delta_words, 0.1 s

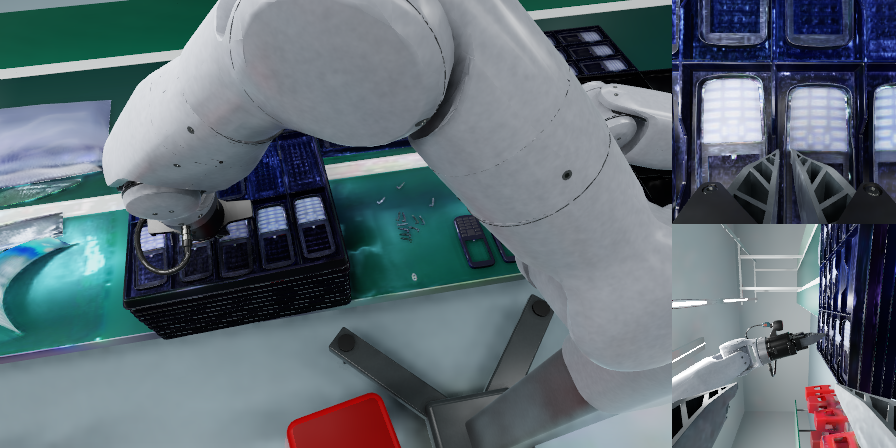R 166 488 481, -98 0 -19, 0 100 -1, 65. L -193 590 365, -5 97 25, 98 0 20, 8. Camera 762, -1 83 56, 100 1 0

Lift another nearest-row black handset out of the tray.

R right 0 tipaway 0 open 1 L down 5 tipaway 0 close 1
